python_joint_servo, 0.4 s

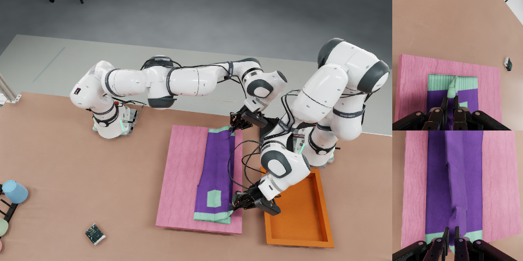R joints 74 65 46 -49 -47 68 102, -3 105 146, 26 -49 -83, 5 -85 52, 11. L joints -78 6 32 -143 -128 160 67, 390 143 149, 31 -66 -69, 4 -71 70, 12. Camera 854 64 1334, -57 -9 -82, -16 99 0
right.servo_j([1.298, 1.130, 0.811, -0.861, -0.825, 1.194, 1.777])
right.gripper.move(0.011)
left.servo_j([-1.356, 0.099, 0.563, -2.488, -2.233, 2.787, 1.164])
left.gripper.move(0.012)

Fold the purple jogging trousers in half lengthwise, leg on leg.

right.servo_j([1.294, 1.102, 0.801, -0.897, -0.828, 1.206, 1.774])
right.gripper.move(0.000)
left.servo_j([-1.356, 0.099, 0.569, -2.488, -2.233, 2.779, 1.164])
left.gripper.move(0.000)
